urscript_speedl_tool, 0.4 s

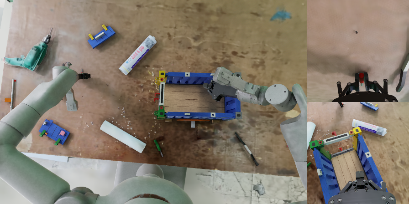R 189 860 160, -66 70 27, 34 -4 94, 0. L -340 1134 260, 0 97 26, -100 0 1, 11. Camera 1150, 0 99 12, 100 0 0

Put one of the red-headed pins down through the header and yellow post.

speedl(in_tool([0.000, 0.000, 0.000, 0.00, 0.00, 0.00]), a=5) # right
rq_move(255) # right
speedl(in_tool([-0.023, 0.000, -0.084, 0.00, 0.00, 0.00]), a=5) # left
rq_move(255) # left
